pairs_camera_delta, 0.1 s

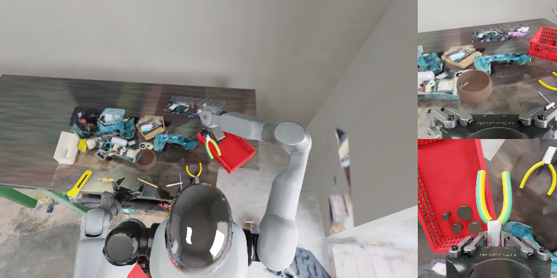R -7 -11 1294, -9 29 95, -88 42 -21, 22. L -361 203 1178, 22 -39 89, 95 28 -11, 102. Camera 1297, 3 -51 -86

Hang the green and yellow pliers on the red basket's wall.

R: position x=+1 y=-5 z=-1 rotation rx=+1.4 ry=-1.7 rz=-2.4 grip=-22
